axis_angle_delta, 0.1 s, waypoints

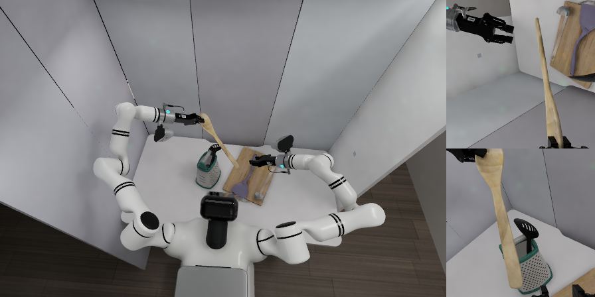R 378 -147 372, 37 63 -68, 68 -69 -26, 35. L 493 106 490, 34 -78 -52, 15 59 -79, 7. Camera -186 -24 1324, 54 2 -84, 7 -100 2

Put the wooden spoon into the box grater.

right position: 0.7 -0.2 -2.1; rotation: -0.28 0.01 -0.96 5.7; gripper: 3.4
left position: -0.2 2.1 0.7; rotation: 0.77 -0.63 -0.13 4.2; gripper: 0.0
